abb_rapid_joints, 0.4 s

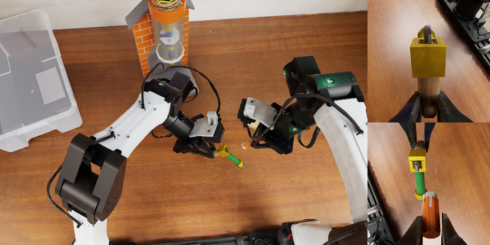R joints 3 84 80 -88 -25 -61, 232 -161 208, -7 43 -90, 89 -38 -25, 16. L joints -33 114 86 -64 54 77, 235 -61 128, -47 -66 -58, -88 41 25, 15. Camera 23 29 893, 37 -3 -93, -8 -100 0
T_ROB_R: MoveAbsJ [3.2,83.9,79.8,-88.0,-25.3,-61.4], vmax, fine, tool0;
T_ROB_R: g_MoveTo 15.6;
T_ROB_L: MoveAbsJ [-33.2,114.3,86.3,-64.4,53.7,76.6], vmax, fine, tool0;
T_ROB_L: g_MoveTo 14.9;

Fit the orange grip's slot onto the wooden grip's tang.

T_ROB_R: MoveAbsJ [5.9,82.1,79.0,-86.7,-27.4,-57.6], vmax, fine, tool0;
T_ROB_R: g_MoveTo 0.0;
T_ROB_L: MoveAbsJ [-32.5,114.2,85.5,-64.3,50.6,76.5], vmax, fine, tool0;
T_ROB_L: g_MoveTo 0.0;
